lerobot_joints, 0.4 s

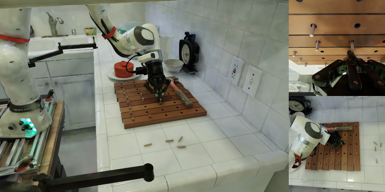R joints 11 20 -10 -119 -47 128 124, 575 -106 44, 1 -61 -79, 100 2 0, 4. Camera 344 -796 500, 19 83 -52, 97 -23 0
{"j1.pos": 11.1, "j2.pos": 20.0, "j3.pos": -9.7, "j4.pos": -119.2, "j5.pos": -46.5, "j6.pos": 128.0, "j7.pos": 124.2, "grip.pos": 5}

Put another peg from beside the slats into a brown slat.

{"j1.pos": 11.1, "j2.pos": 20.1, "j3.pos": -9.8, "j4.pos": -120.1, "j5.pos": -46.9, "j6.pos": 128.6, "j7.pos": 124.7, "grip.pos": 0}
